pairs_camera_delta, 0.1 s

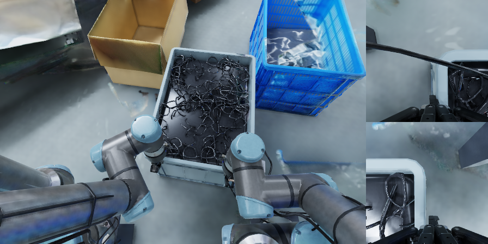R 168 198 754, 3 45 89, -19 88 -44, 0. L -90 157 792, 3 46 89, 18 -87 45, 0. Camera 1126, -3 -45 -89

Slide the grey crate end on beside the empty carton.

R: position x=+2 y=-2 z=+8 rotation rx=-0.1 ry=+0.0 rz=-0.1
